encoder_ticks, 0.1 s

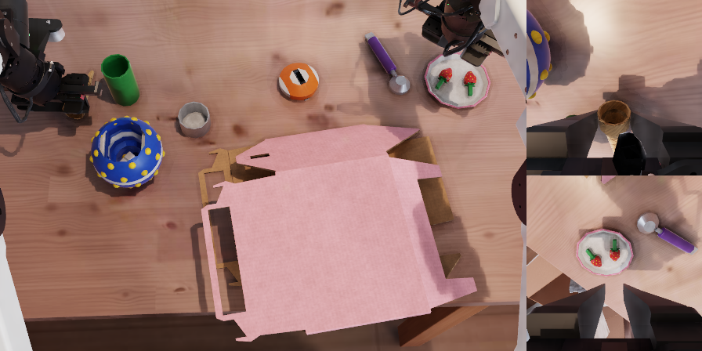R joints 7 135 128 -70 16 45, 509 -277 118, 24 -22 -95, 63 78 -2, 20. L joints 4 134 110 -58 15 16, 483 301 29, 13 -25 -96, 22 95 -22, 34. Camera -2 29 885, 39 -2 -92, -4 -100 0
2130,3586,3500,1255,2228,2554,20,2099,3576,3301,1391,2220,2235,34

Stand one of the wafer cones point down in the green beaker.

2130,3586,3500,1255,2228,2554,20,2098,3562,3317,1369,2215,2235,31
